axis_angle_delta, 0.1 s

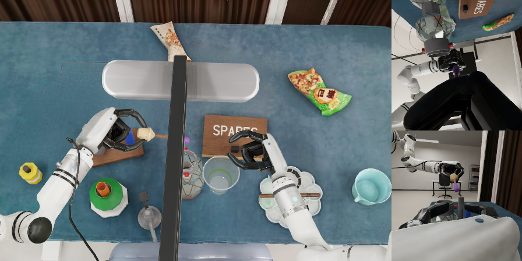R 411 -98 225, 13 98 17, 99 -14 3, 26, tips 1 100 118, -13 124 146, -18 70 92, -34 75 80, -51 77 69. L 425 101 275, 1 -94 -34, 98 -6 17, 25, tips -2 98 118, 17 122 145, 20 69 88, 37 74 78, 53 77 69. Camera 7 -18 1209, 42 0 -91, 0 -100 0

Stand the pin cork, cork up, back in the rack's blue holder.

right position: 1.7 -1.2 -2.5; rotation: -0.98 0.08 -0.16 9.1; gripper: 3.3; thumb: 0.0 0.0 0.0; index: 0.0 -0.1 0.0
left position: 1.4 1.0 -0.4; rotation: 0.99 -0.11 0.06 9.5; gripper: 1.0; thumb: 0.0 0.0 0.1; index: 0.0 0.0 0.0
